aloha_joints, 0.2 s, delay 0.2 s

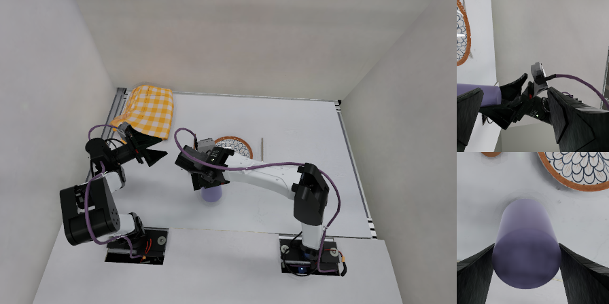R joints 69 109 96 -59 25 49, 190 59 135, 47 11 -87, 28 -96 2, 69. L joints 24 74 21 55 78 -92, 271 237 219, 59 -80 0, 1 1 100, 79. Camera -174 -11 914, 53 1 -85, 6 -100 2
[0.426, 1.296, 0.368, 0.964, 1.365, -1.614, 0.82, 1.197, 1.902, 1.667, -1.027, 0.428, 0.849, 0.72]

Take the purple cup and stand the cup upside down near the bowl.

[0.426, 1.296, 0.368, 0.964, 1.365, -1.614, 0.83, 1.197, 1.910, 1.587, -0.933, 0.427, 0.853, 0.50]
